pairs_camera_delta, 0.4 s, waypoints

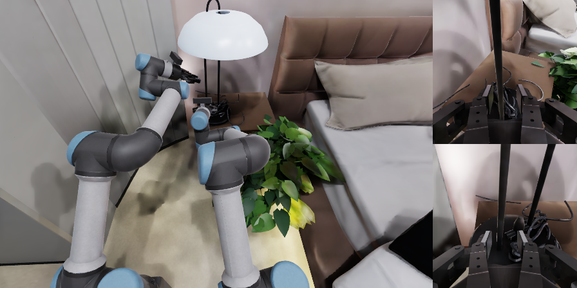R -56 -214 1183, 8 -40 91, 100 -1 -9, 35. L -107 -341 1079, 76 5 65, 47 65 -60, 32. Camera 1187, 0 -68 -73

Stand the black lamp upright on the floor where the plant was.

R: position x=-17 y=+4 z=-1 rotation rx=+3.7 ry=-1.9 rz=+4.4 grip=+1 | L: position x=+0 y=+0 z=+0 rotation rx=+0.0 ry=+0.0 rz=-0.1 grip=+1
